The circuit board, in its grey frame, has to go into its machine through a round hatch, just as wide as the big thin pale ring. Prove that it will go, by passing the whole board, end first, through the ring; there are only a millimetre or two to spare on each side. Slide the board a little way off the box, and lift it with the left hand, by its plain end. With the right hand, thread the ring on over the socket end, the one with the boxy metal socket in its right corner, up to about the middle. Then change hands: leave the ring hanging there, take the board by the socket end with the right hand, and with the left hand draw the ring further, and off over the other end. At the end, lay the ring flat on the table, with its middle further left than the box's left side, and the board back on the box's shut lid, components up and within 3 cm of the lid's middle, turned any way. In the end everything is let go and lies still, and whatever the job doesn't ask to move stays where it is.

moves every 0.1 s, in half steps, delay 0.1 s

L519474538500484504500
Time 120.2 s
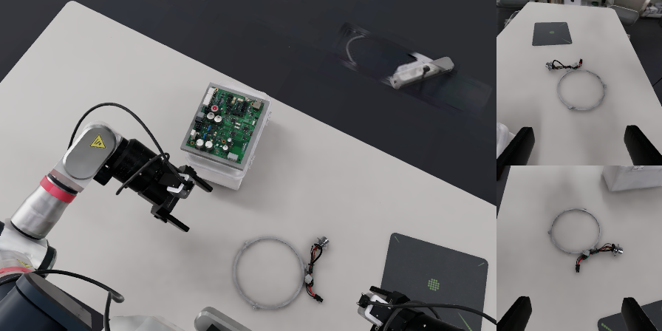C570 R558726256447577535552497585088e575692173 L474725307573554458454494411088e393699281

L537448575498468508500
L545434594501462506500
L545436594502462508500e497444561
L545436594500462509500e493432566
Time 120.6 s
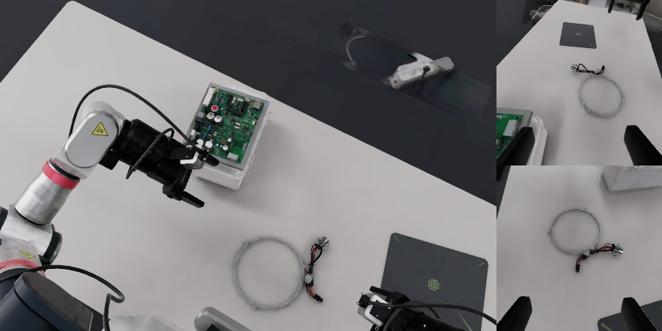C570 R558726256447577535552497585088e575692173 L482716322578557474476490403088e396695288

L543438590500464509500
L545438589500464509500
L545436589500464509500
L527460553503480505500e517460534
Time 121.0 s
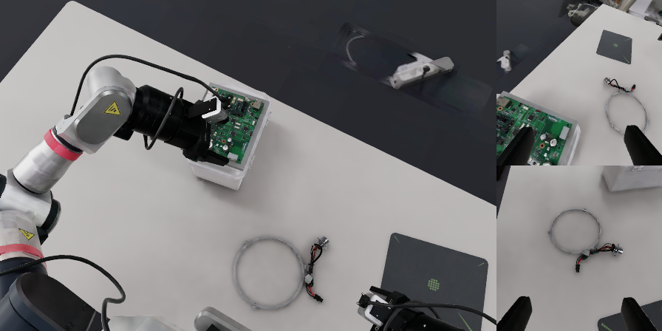C570 R558726256447577535552497585088e575692173 L490703341578563496505487401088e398684299

L510484515e500478512
hold
hold
hold
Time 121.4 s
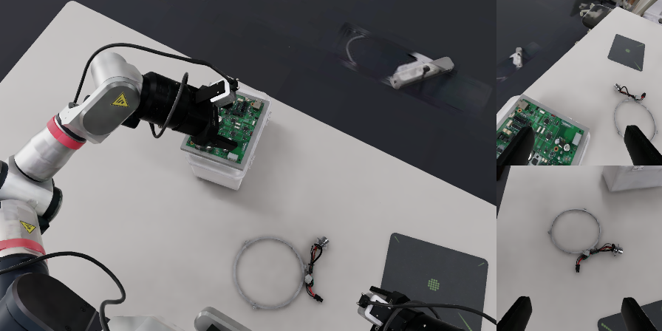C570 R558726256447577535552497585088e575692173 L493700345577564501510489401088e401680303

L501502506500496500500e503502501
L504508523498488501500e511504503
L506518547495480503500e522508506
L507528567493470504500e533510509
L508538580492462507500e542512509
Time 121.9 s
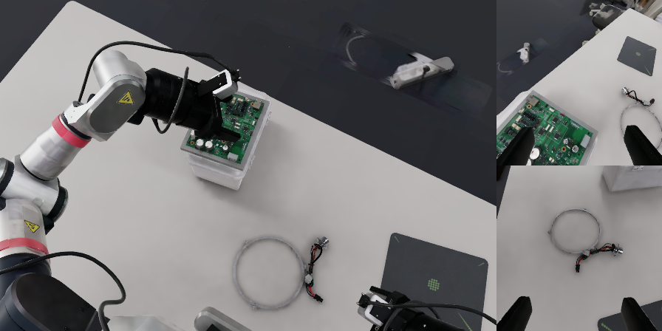C570 R558726256447577535552497585088e575692173 L493703353575565508522487403088e404681304

L508546589491456509500e550512511
L508550592491452509500e557510512
L507554587491452509500e563508511
L506556581492452511500e568506511
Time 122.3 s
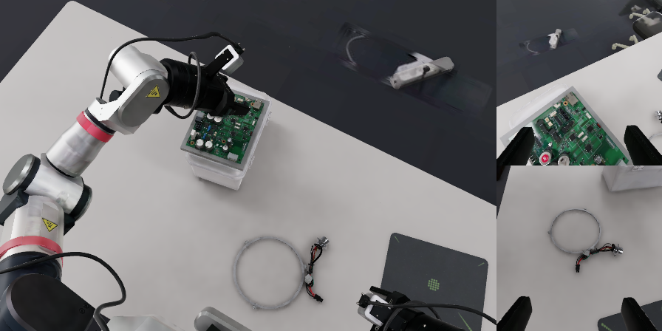C570 R558726256447577535552497585088e575692173 L494713372564571528554484417088e414683306

L506556572493452513500e571502509
L506552561496454514500e572498506
L508546548499460514500e569494505
L508538539501464513500e567492502
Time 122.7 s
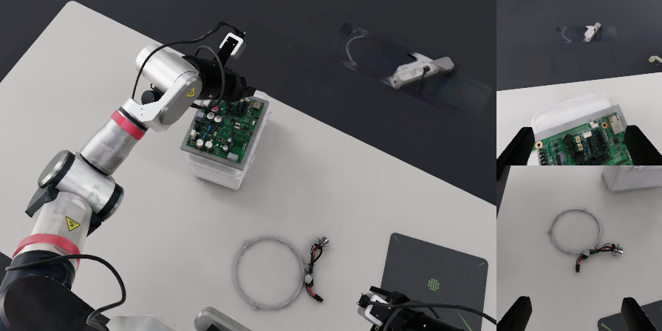C570 R558726256447577535552497585088e575692173 L494723385547578543578486439088e426684307

L509530532502470512500e562490500
L508522523504476511500e554490498
L507514517506480510500e542490497
L508508510505486509500e530492497
